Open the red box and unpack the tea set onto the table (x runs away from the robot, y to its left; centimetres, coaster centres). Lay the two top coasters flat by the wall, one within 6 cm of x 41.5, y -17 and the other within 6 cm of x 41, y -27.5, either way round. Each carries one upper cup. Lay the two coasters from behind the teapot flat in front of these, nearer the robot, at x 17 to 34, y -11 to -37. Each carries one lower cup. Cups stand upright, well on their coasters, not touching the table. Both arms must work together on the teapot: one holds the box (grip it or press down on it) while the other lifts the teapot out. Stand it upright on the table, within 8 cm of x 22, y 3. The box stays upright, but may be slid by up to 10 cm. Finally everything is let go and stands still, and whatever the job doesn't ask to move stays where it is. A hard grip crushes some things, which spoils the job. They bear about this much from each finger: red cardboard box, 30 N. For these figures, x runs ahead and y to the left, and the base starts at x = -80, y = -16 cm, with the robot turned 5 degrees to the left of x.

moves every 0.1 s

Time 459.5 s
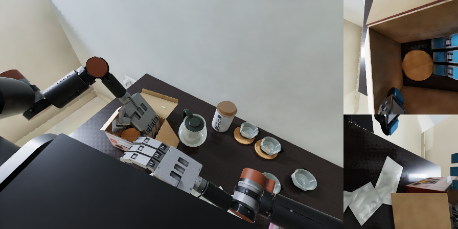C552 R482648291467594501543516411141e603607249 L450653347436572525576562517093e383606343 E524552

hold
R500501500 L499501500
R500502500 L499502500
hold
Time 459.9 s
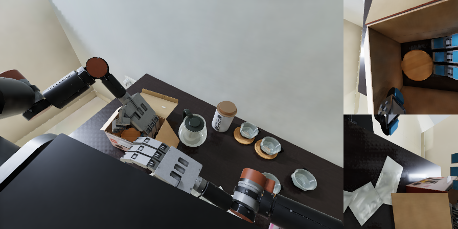C552 R482648291467594501543516411141e603607249 L450653347436572525576562517092e383606342 E524552

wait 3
L499500500
L498500500
L498500501
hold
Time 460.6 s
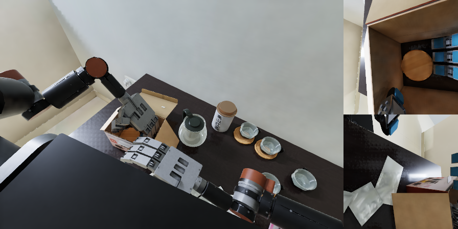C552 R482648291467594501543516411141e603607249 L449653347436572525576562517092e382606342 E524552

L499498500
L500497500501500501500
L501495500501500502500
L501493499501500503500
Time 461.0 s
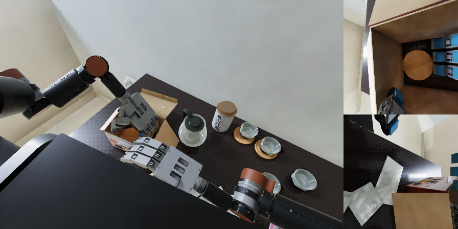C552 R482648291467594501543516411141e603607249 L449652347434570526575564518092e384605343 E524552

L502492500502500504500
L502492500502500504500
L501491500502500503500
L501491500502501503500
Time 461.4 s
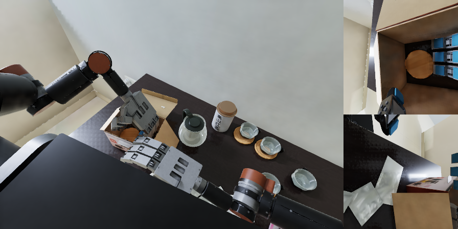C552 R482648291467594501543516411141e603607249 L450648347430565528571568520092e387603345 E524552

L501492500501501503500
L501492500501500503500
L501492500502500504500
L501492501502500503500
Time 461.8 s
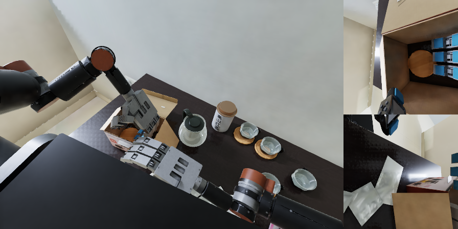C552 R482648291467594501543516411141e603607249 L450645346426561529567571521092e391601347 E524552

L500493501501500502500
L499494500501500502500
L500497500
hold
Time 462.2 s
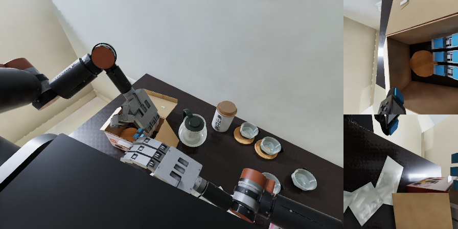C552 R482648291467594501543516411141e603607249 L450643347425559530565572522092e392599348 E524552

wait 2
L500504500499500498500
R500501500 L501508500498500496500
L500512499497500494500
R500501500 L500515499496501492500
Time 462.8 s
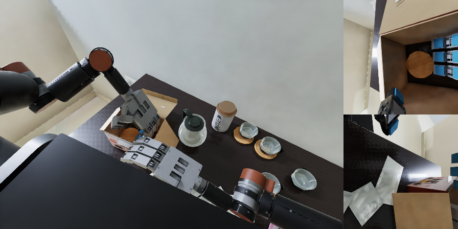C552 R482648291467594501543516411141e603607249 L450646347429564529570568520092e389602346 E524552

R500502500 L500515498496500492500
R500502500 L500514498497499493500
Re501507494 L499511499498500497500
Re502508494 L499508499
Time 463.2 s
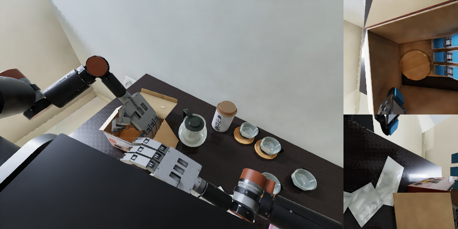C552 R482649291467594501543516411142e603609248 L450652346436572526576562517093e384606343 E524552

L500505500
L499504500
L499503500
L499502500
